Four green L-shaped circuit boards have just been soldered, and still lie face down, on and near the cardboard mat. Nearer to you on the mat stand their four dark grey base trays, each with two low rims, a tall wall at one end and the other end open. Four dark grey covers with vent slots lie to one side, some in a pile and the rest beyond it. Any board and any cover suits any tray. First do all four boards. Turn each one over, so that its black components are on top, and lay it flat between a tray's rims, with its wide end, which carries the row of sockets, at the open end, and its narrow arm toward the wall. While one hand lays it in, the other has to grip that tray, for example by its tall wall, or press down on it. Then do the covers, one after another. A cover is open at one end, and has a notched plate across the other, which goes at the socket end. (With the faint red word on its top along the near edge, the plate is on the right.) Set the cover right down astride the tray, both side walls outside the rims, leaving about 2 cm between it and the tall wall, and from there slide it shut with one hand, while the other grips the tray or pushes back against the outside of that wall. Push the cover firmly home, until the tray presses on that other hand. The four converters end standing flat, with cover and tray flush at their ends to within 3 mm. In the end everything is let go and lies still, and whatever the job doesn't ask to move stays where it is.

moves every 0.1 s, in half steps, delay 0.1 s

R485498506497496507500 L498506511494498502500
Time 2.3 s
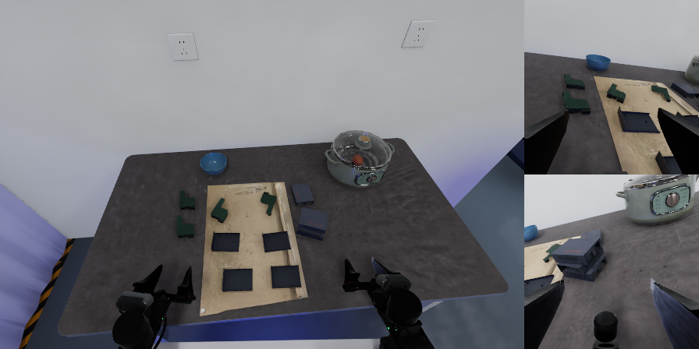C548 R577678323482527595595529510091 L440671317509515598598481494091

R472494512493492512500 L494512523485496503500
R453484523490486524494 L489512541477492506495
R438472530490482531494 L487510555473490511495
R454474522497488524500 L490502538484492508500
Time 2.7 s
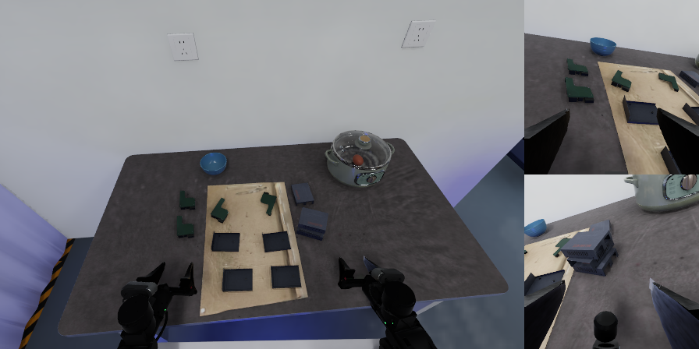C548 R570679326471534590590541514086 L440676324506533594598482500087

R451472521495488525500 L488504540484492508500
R440476526488484528500 L488516550475492510500
R456478520493486522500 L489512537483494507500
R453478520493486524500 L489512537481494508500
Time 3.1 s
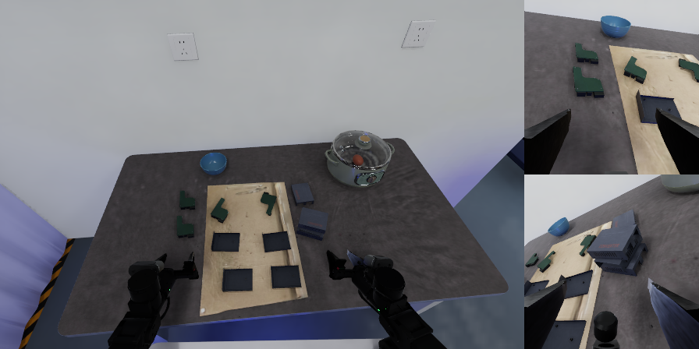C548 R562677330460535585583553518086 L438679331500544590599487506087

R440480526489482530500 L488518550472492509500
R453480520493486522500 L490514536478494507500
R450476519493486524500 L489520534477492509500
R439478525489484530500 L489526544470492509500
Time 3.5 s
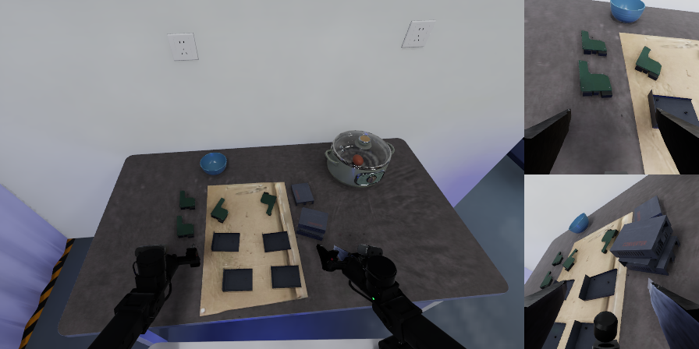C548 R553676335447534578572567520086 L437682340494558581599493512087

R455482519491486523500 L489518534477492506500
R453480520491486523500 L490520531476492507500
R440480526488482528500 L489526544468492507500
R455482519493486522500 L490522531477494506500
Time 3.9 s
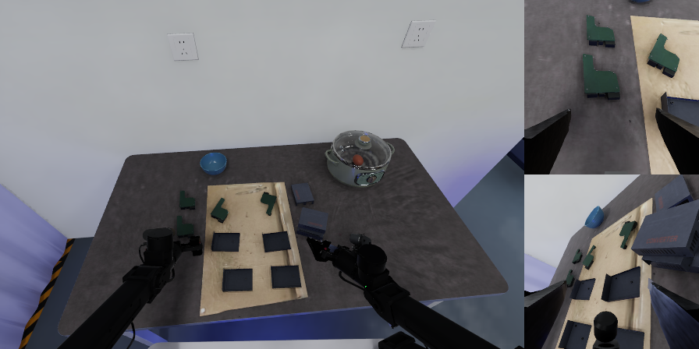C548 R543675339434531568558579520086 L435686349488571569599501517087

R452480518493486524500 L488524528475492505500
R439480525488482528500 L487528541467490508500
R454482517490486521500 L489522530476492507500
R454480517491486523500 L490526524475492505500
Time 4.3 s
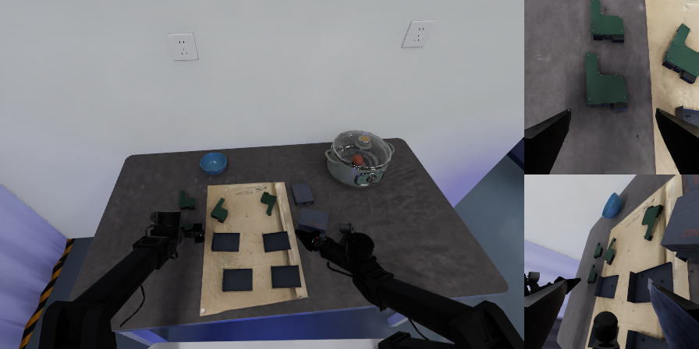C548 R535673343425526561545587519086 L434689355483580558598506520087

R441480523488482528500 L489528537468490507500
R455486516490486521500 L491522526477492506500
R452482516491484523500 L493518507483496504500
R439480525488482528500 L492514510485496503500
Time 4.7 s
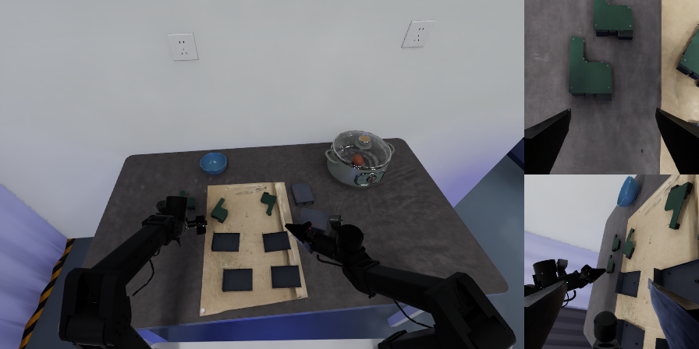C548 R526672347417519552531594515086 L432692361478586545597513523087

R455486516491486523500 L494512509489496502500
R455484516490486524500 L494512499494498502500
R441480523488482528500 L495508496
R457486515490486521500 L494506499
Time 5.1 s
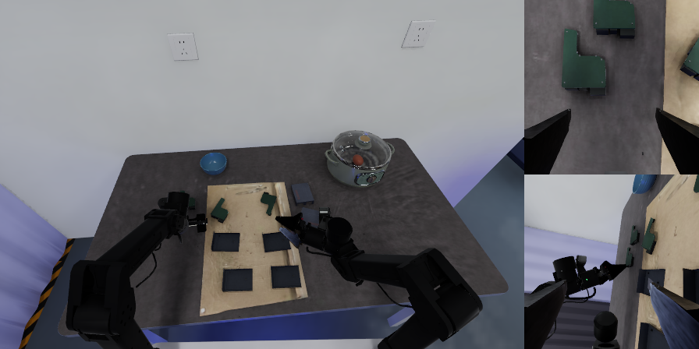C548 R516670351410509543515598510086 L432693362477588541596514523087

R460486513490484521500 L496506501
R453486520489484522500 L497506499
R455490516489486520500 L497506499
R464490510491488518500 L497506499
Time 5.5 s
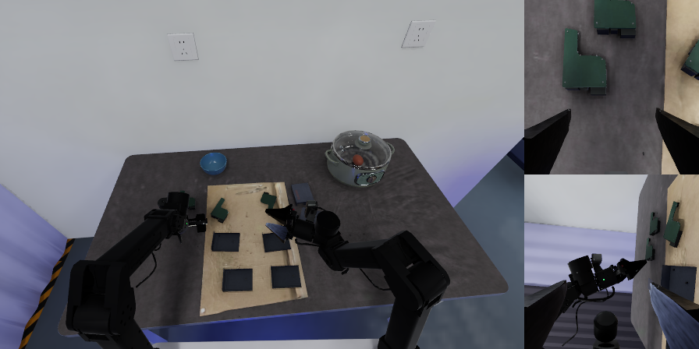C548 R506669355406499534500600503086 L432693362477588541596514523087

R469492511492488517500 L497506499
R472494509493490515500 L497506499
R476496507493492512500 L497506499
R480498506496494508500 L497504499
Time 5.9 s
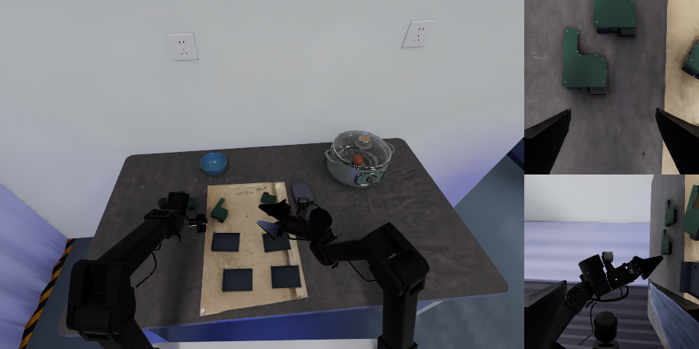C548 R500667357405491528490599498086 L432693362477588541596515523087

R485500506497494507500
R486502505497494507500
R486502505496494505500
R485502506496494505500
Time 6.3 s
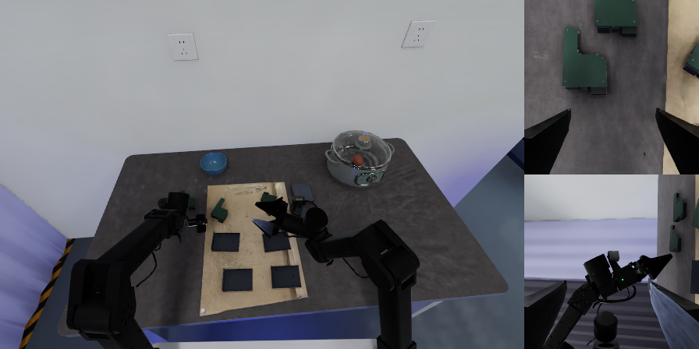C548 R497666359404487525485599495086 L432694362477588541596515523087

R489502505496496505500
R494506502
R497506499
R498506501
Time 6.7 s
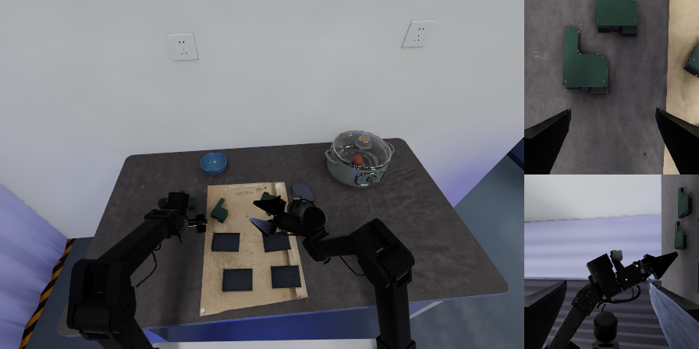C548 R495666359404485524483598493086 L432694362477588541596515523087

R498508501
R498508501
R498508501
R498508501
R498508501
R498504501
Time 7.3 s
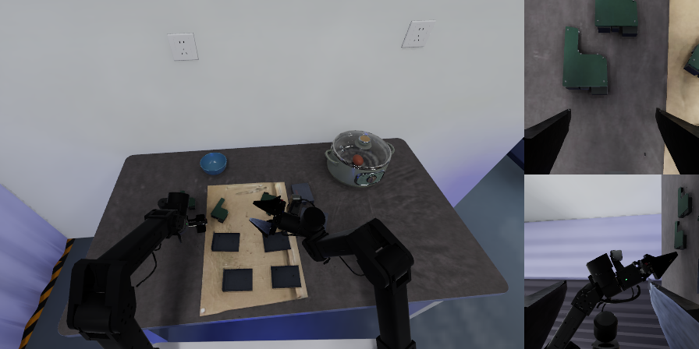C548 R495667359404485524482598492086 L432694362476588541596515523087

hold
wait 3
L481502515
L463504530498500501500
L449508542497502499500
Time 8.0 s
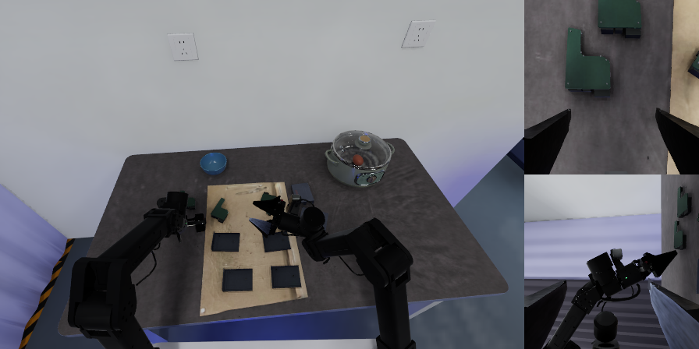C548 R495667359404485524482598492086 L428694365475588540596516525087

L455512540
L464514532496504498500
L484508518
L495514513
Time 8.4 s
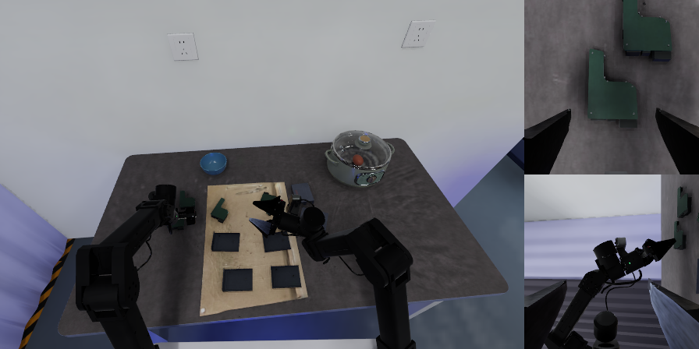C548 R495667359404485524483598493086 L420696371475589539596516525087

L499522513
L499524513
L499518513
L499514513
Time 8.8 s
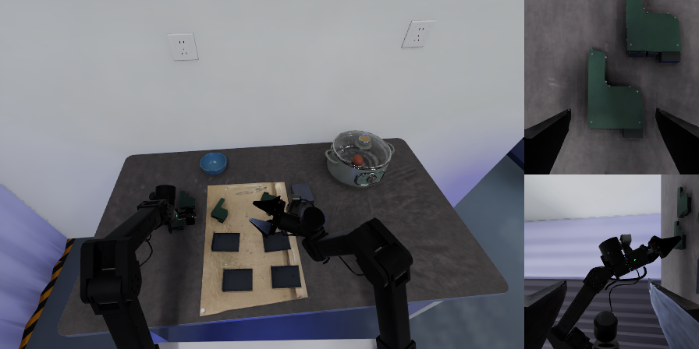C548 R495667359404485524483598493086 L419701373476589538596516524087

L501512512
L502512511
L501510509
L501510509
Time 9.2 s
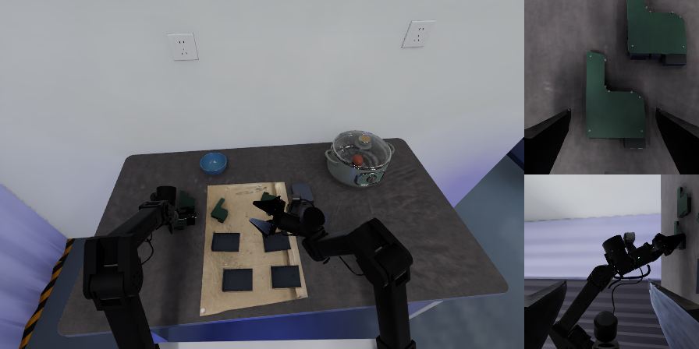C548 R495667359404485524483598493086 L418703374475589538596516524087

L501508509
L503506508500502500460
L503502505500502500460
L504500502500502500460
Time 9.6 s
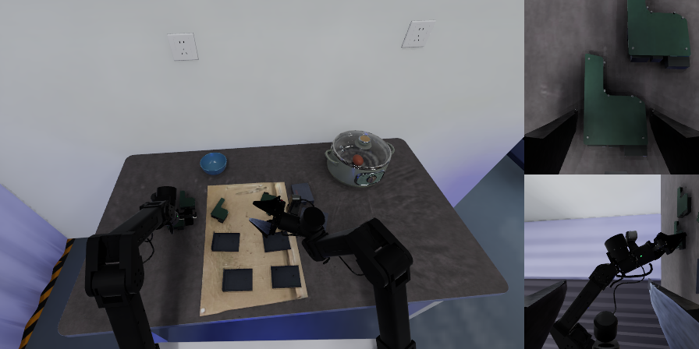C548 R495667359404485524483598493086 L418705375476589538596516524067

L503500501500502500460
L503500501500502500460
L504500502500502500460
hold
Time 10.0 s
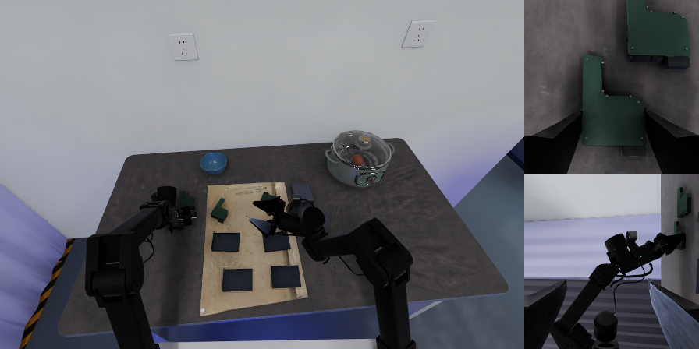C548 R495667359404485524483598493086 L418705376476589538596516523061

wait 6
L501478497
L502458496
L517440493502500489490
L532434493506498481490
L549448491509498467490
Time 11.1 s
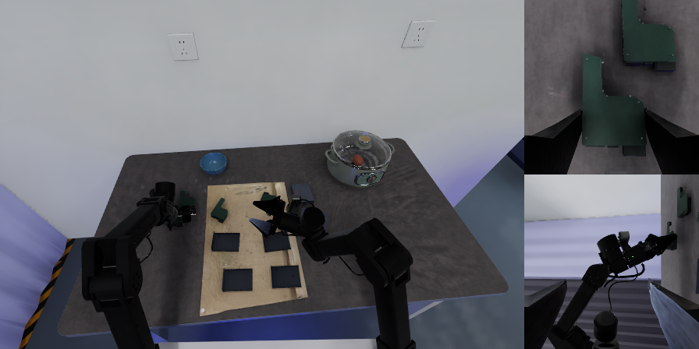C548 R495667359404485524483598493086 L420697375478589539597514522061

L558462489510496462490
L564468490510496457490
L565466492511496456490
L565462492514496457490
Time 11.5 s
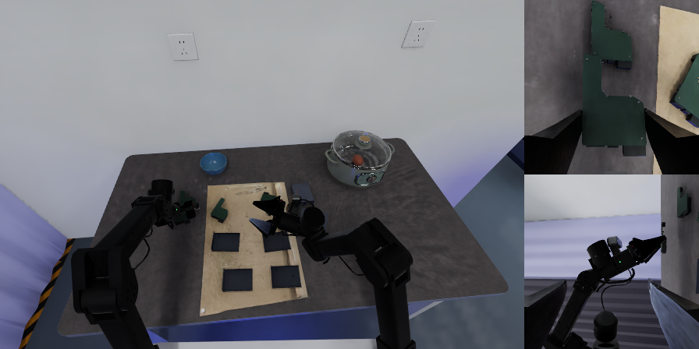C548 R495667359404485524483598493086 L430690373498590544597490524061

L564462495514496457490
L564460498514496457490
L564460498514496457490
L563458496514494457490
